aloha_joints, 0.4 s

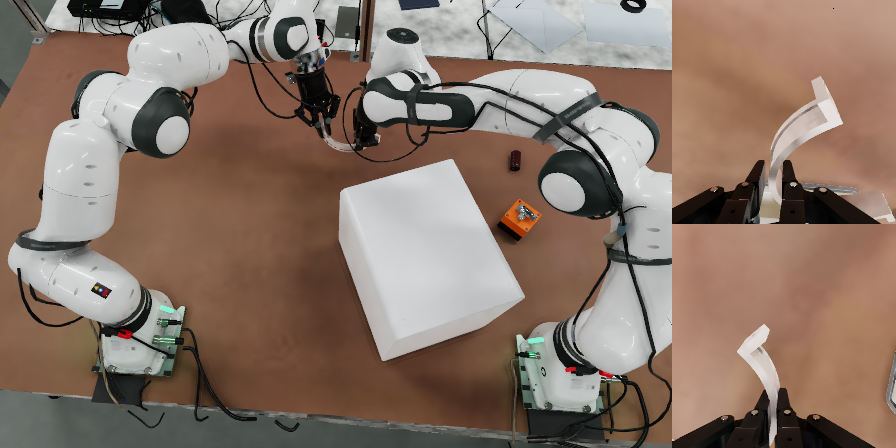R joints 36 35 10 -88 9 127 106, 487 8 150, -9 18 -98, -92 -39 1, 8. L joints -24 43 -10 -76 -20 102 -55, 522 105 154, -43 -26 -87, 52 -85 0, 19. Camera -229 21 1134, 43 3 -90, 8 -100 1
[-0.413, 0.749, -0.168, -1.330, -0.346, 1.777, -0.960, 0.21, 0.628, 0.617, 0.168, -1.541, 0.150, 2.213, 1.852, 0.09]

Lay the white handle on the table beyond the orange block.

[-0.411, 0.748, -0.166, -1.330, -0.346, 1.778, -0.960, 0.42, 0.623, 0.614, 0.171, -1.547, 0.157, 2.224, 1.846, 0.00]
